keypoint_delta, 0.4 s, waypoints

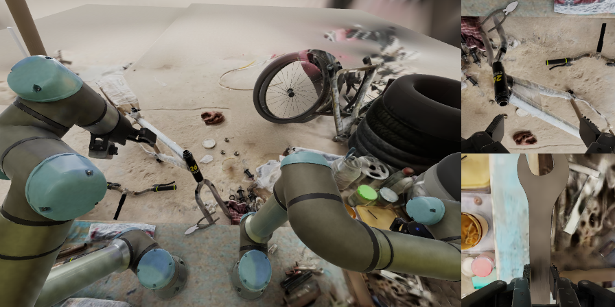R 652 722 195, -9 100 1, -5 0 -100, 25. L -286 407 402, 0 89 45, -100 -1 3, 87. Camera 1088, 2 74 67, 100 -3 0

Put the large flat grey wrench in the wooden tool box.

R646540383495500475500500524 L500500500500500500500500500
